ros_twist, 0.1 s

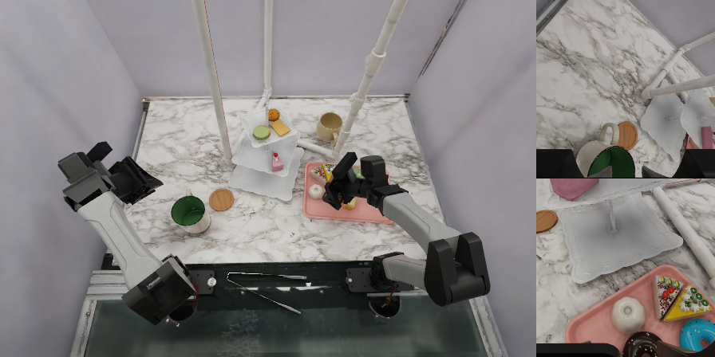R 268 -176 78, 47 62 -63, 77 -63 -4, 71. L 210 344 243, 68 -23 -69, 31 -77 56, 32. Camera -167 42 961, 49 -1 -87, -1 -100 0

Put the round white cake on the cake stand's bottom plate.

right_twist: {linear: {x: 0.010, y: 0.012, z: -0.023}, angular: {x: 0.01, y: -0.01, z: -0.03}}
right_gripper: {position: 0.071}
left_twist: {linear: {x: 0.000, y: 0.000, z: 0.000}, angular: {x: 0.00, y: 0.00, z: 0.00}}
left_gripper: {position: 0.032}
